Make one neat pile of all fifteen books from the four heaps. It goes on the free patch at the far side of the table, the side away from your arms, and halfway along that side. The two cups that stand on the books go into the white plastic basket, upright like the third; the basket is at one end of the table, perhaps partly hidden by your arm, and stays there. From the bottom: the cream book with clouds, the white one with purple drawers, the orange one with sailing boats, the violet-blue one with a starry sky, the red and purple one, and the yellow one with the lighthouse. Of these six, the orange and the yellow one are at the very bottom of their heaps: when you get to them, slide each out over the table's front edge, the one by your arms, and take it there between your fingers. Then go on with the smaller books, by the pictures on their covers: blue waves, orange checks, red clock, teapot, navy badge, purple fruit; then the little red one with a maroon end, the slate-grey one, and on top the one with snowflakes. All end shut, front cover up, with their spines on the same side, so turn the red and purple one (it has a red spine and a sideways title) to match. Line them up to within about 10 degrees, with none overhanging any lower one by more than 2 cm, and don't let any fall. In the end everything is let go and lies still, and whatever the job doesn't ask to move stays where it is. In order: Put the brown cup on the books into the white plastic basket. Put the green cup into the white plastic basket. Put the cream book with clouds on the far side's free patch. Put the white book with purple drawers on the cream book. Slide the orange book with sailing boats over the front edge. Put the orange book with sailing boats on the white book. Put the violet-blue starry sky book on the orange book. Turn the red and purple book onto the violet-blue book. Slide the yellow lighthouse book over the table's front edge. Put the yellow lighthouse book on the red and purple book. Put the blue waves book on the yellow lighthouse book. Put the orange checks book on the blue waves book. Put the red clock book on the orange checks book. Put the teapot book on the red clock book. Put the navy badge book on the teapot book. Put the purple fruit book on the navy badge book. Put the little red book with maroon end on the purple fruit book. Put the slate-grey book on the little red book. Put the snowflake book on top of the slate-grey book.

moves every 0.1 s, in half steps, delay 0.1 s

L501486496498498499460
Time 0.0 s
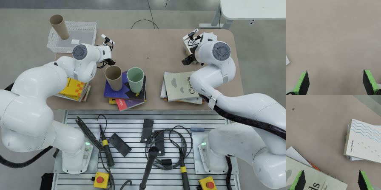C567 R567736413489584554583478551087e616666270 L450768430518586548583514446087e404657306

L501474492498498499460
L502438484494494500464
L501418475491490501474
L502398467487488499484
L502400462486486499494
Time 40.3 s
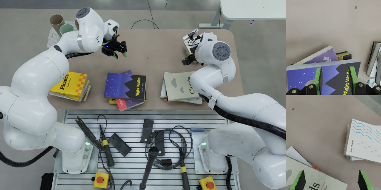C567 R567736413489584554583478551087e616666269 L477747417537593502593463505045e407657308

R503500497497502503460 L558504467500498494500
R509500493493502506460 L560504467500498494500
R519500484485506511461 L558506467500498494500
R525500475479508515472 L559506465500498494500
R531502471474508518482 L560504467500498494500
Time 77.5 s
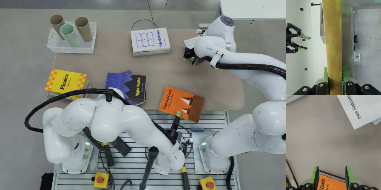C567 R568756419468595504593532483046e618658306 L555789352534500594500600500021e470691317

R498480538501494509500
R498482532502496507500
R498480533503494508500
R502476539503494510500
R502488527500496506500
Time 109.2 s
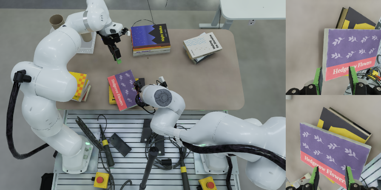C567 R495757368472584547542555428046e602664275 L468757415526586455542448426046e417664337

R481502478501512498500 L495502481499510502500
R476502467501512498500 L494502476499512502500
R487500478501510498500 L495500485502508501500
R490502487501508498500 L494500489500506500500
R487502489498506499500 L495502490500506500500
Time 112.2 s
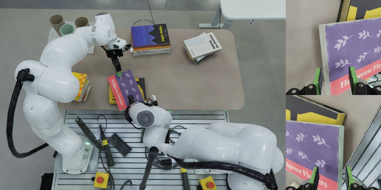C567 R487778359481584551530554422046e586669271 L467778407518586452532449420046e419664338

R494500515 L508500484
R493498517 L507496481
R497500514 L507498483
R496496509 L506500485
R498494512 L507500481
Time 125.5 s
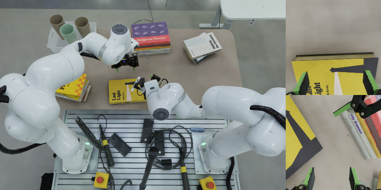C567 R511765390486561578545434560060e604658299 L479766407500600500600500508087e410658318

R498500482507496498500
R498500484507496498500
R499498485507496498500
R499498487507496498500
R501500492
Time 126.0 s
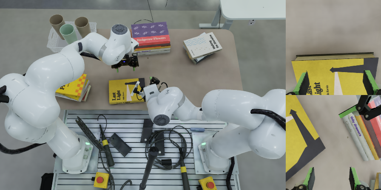C567 R510765386484557581542430558060e605658297 L479766407500600500600500508087e410658318

hold
hold
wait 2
R498500489503498499500 L499516502
R495500479507494498500 L499530502
R488498459517490494500 L500554506
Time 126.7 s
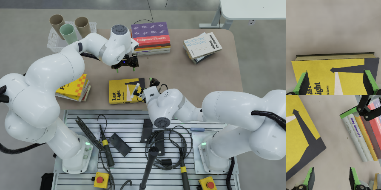C567 R509765384483555582539428557060e605658296 L478769406500600500600500508087e411658319

R485498445524486492500 L499566508
R483498433529484492500 L499572508
R484498436529482492500 L500572506
R483498438529484492500 L500564504
R482500435529484492500 L500562504
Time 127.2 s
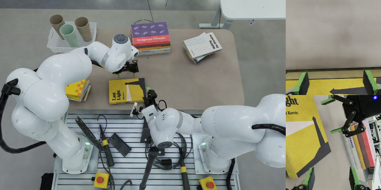C567 R506764370474537589527414544060e605658292 L478785407499600500600501508087e416659324

R482502435527484491500 L502536490
R482502437527482491500 L503516475500498500500
R479504438527484491500 L500498461500490500500
R478510436530484490500 L493498457500484500500
R472522444530484488500 L493502452500482500500
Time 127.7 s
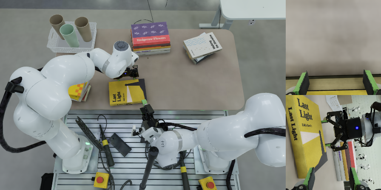C567 R500765351460514591511403520060e595660297 L478791401500600499599501514087e417659324

R469530452529486486500 L495500453502482501500
R471546465524490488500 L497500454502482501500
R473550470521492491500 L498500454502482501500
R485532483511496494500 L499502474500490500500
R493528495 L500502478500492500500
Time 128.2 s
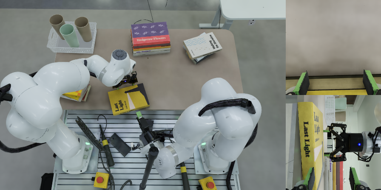C567 R494774342453501588501400502060e571667314 L477791391500600500596500528087e412658318

R495526496503498499500 L502502479500490500500
R500540496 L502502473500490500500
R498532499 L504500480500492500500
R495520502 L502500484
R498516499 L504500484500496500500
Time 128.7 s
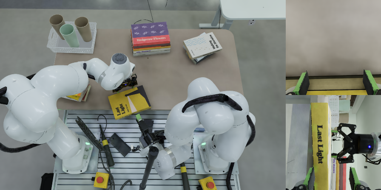C567 R493782342452500588500400500060e561675319 L477791386499600500594501535087e410657315

R501520498 L505500481
R500518500 L506500485500496500500
R498514499 L505500487
R500514500 L503500486500496500500
R500516500 L504500484
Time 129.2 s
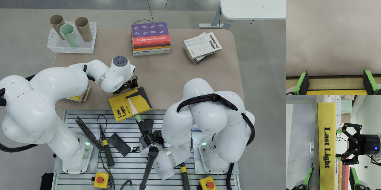C567 R494785341452500588500400500060e558677320 L477791382499600500593501537087e409657314

R500510500 L504500489
R499504497 L504502495
hold
hold
hold
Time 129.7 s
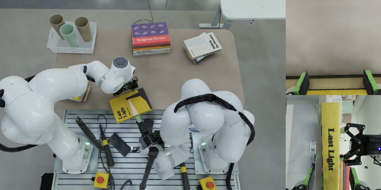C567 R493787341452500587500400500060e556679321 L478791381499600500592501538087e408657313

hold
R496500509500504500500 L496498511
R493500519500506500500 L491492522
R484502530501510498500 L490466526
R481506538499512497500 L493446519
R480504535498510499500 L493430519503500499460
R484502530500508500500 L488432525503500497460
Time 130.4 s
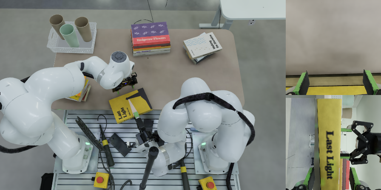C567 R490787349459500591500400500060e555680323 L477781385500600500592500539084e406657311

R489502522500506500500 L487444527503502499462
R494504510500502500460 L489452539506504496472
R497504501500500500460 L490454552509504493482
R499502497500498500460 L487474538506502496492
R498500499500500500460 L489474534506502496500
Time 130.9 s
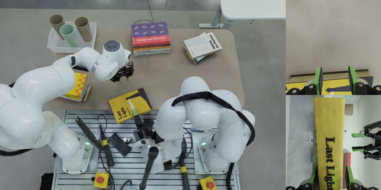C567 R489787351461500592500400500037e555681324 L474769395505600505593493537045e401657307

R497500501500500500463 L494468543508504495500
R499498502500500500466 L487456561512504492500
R499498502500500500466 L484458558509504493500
R499498502500500500466 L490462554509504493500
L489462556510502491500
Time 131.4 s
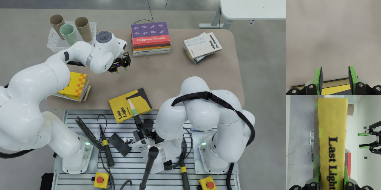C567 R489787351461500592500400500034e554681324 L473761407511599513593485534045e399657307

L488462558510502491500
L489462556509504493500
L491460557509504493500
L490460558510504491500
L488462558510504491500
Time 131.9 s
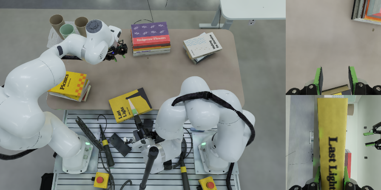C567 R489787352461500592500400500034e555681324 L470750423521595522592473529045e399657309

L489462556509504493500
L491462557509504493500
L490462558508504490500
L488462558508504490500
L491462557509504493500
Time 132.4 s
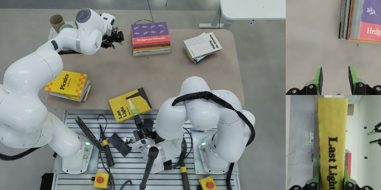C567 R489787352461500592500400500034e555681324 L468740437529591529590464523045e400657312

L496476533506502496500
L495480528504502495500
L495480530506502496500
L493476536506502496500
L498486523503502497500
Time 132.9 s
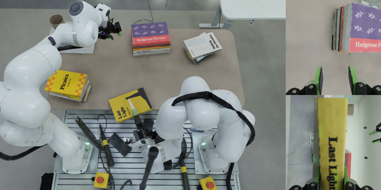C567 R489787352461500592500400500034e555681324 L467734446533588534589459520045e401657315

L497486518503502497500
L493488517
L495488518503502499500
L496492516503502499500
L497490514
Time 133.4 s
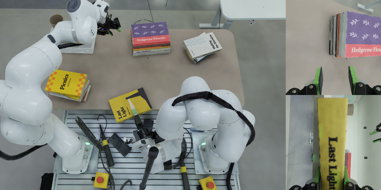C567 R489787352461500592500400500034e555681324 L466731449535587535588457518045e402657316

L497490514503500497500
L497490514
L496496509
L498498506
hold
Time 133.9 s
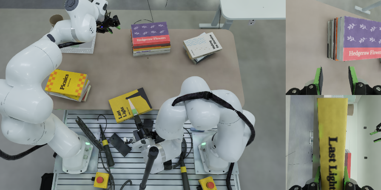C567 R489787352461500592500400500034e555681324 L466729451537586537588455517045e402657317

L497498501
L497498501
L497498501
hold
hold
hold
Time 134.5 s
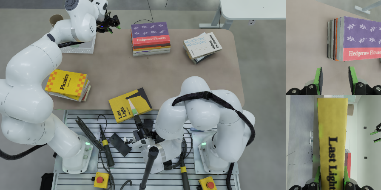C567 R489787352461500592500400500034e557679323 L466729452537586537588455517045e402657317

R500492500
R499482502
R499460508
R501446513
R507436531500502500490
R511438543498504499490
R515454555498506499490
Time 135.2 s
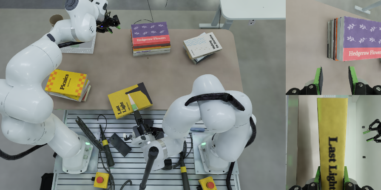C567 R490773358463499593500400499034e567671320 L466729452537586537588455517045e402657317

R515464555498506499490
R519472557498506499490
R516472558498504499490
R514468559500504500490
R514470557500504500490
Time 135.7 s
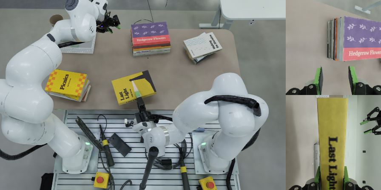C567 R495764373468500595500400500034e579664315 L466729452537586537588455517045e402657317

R514472559497506501490
R515468560497504501490
R515468560498504499490
R514470559498504499490
R515472562497506501490
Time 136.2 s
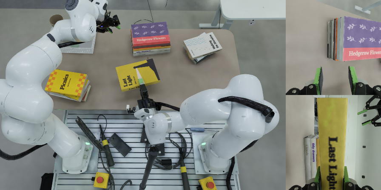C567 R500756388474501597499400500034e587660312 L466729452537586537588455517045e402657317

R513472561499504502490
R515476562500504500490
R514480563498504499490
R513482565497504501490
R513482565497504501490
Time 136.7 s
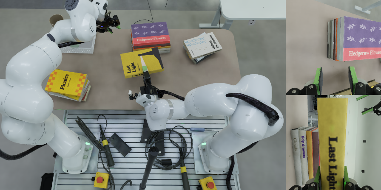C567 R504751403479501598499400501034e591660312 L466729452537586537588455517045e402657317

R515486566
R513490565498502499490
R514492568500502500490
R514496568499504502490
R512500569
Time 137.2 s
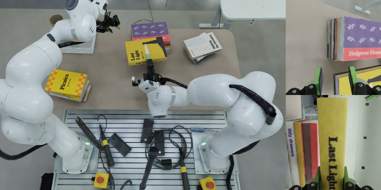C567 R510748422483501599499400501034e592660317 L466729452537586537588455517045e402657317

R514500570497502501490
R514502568497502501490
R514502568499504502490
R513502567
R511504560500502500490
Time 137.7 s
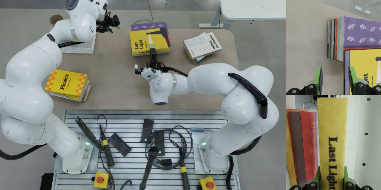C567 R515748439487501599499400501034e590662325 L466729452537586537588455517045e402657317

R507502542
R502510529
R499516523
R502520527
R501514524
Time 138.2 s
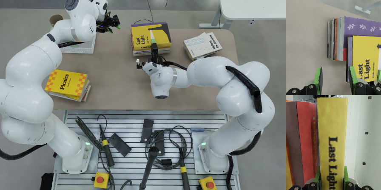C567 R517752447487502599499400502034e589664331 L466729452537586537588455517045e402657317

R498506512
R498506506
R498510506
R498514506
R497514507
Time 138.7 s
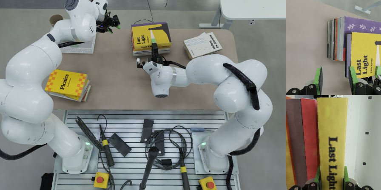C567 R517754449487502599499400502034e588665334 L466729452537586537588455517045e402657317

R497512507
R498508506
R499506504
R499504502
R499504502
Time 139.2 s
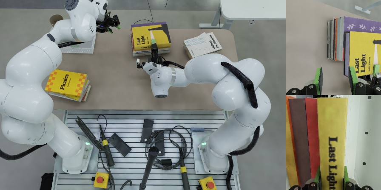C567 R517756449487501599499400501034e587666335 L466729452537586537588455517045e402657317

R499504502
R499504502
R499504502
R499504502
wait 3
R500504500498502499524
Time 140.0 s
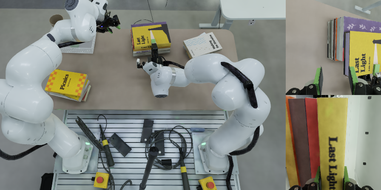C567 R517756450487501599500400501034e587666336 L466729452537586537588455517045e402657317

R500502500498502499524
R500502500498502499524
R500496500501500503517
R503500497499500502508
hold
